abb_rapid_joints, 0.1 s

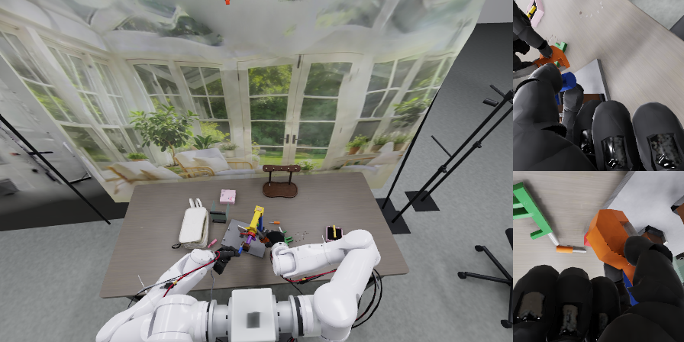R joints -18 -47 -33 -119 41 56 -55, 396 -80 112, 18 50 -85, -94 35 1, 15, tips -12 -137 204, -3 -153 195, -10 -118 108, 4 -116 106, 15 -113 97. L joints -83 35 117 -131 -53 52 14, 312 68 174, 13 -99 -11, 39 15 -91, 12, tips -8 146 195, 0 151 178, -8 128 111, 4 125 96, 20 119 86. Camera -103 -8 1268, 65 -3 -76, -5 -100 -1
T_ROB_R: MoveAbsJ [-17.8,-47.4,-32.9,-118.8,41.2,56.3,-55.3], vmax, fine, tool0;
T_ROB_R: g_MoveTo 15.2;
T_ROB_R: Set_thumb [-12.4,-137.1,203.9];
T_ROB_R: Set_index [-2.7,-153.2,194.5];
T_ROB_R: Set_middle [-9.8,-117.6,108.0];
T_ROB_R: Set_ring [4.2,-115.5,106.4];
T_ROB_R: Set_little [15.2,-112.7,96.6];
T_ROB_L: MoveAbsJ [-83.0,35.2,117.2,-130.8,-52.5,51.7,14.1], vmax, fine, tool0;
T_ROB_L: g_MoveTo 11.7;
T_ROB_L: Set_thumb [-8.0,145.6,195.0];
T_ROB_L: Set_index [-0.1,151.4,178.5];
T_ROB_L: Set_middle [-7.9,128.4,111.3];
T_ROB_L: Set_ring [4.3,124.9,96.3];
T_ROB_L: Set_little [20.3,118.7,86.2];

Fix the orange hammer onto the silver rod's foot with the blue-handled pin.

T_ROB_R: g_MoveTo 0.0;
T_ROB_R: Set_thumb [-12.9,-137.7,203.8];
T_ROB_R: Set_index [-2.9,-153.7,194.8];
T_ROB_R: Set_middle [-9.7,-117.6,108.1];
T_ROB_R: Set_ring [4.2,-115.5,106.5];
T_ROB_R: Set_little [15.1,-112.8,96.4];
T_ROB_L: MoveAbsJ [-89.4,41.8,123.5,-128.0,-59.7,57.8,22.1], vmax, fine, tool0;
T_ROB_L: g_MoveTo 0.0;
T_ROB_L: Set_thumb [-8.3,145.7,194.9];
T_ROB_L: Set_index [-0.2,151.7,178.7];
T_ROB_L: Set_middle [-8.0,128.5,111.1];
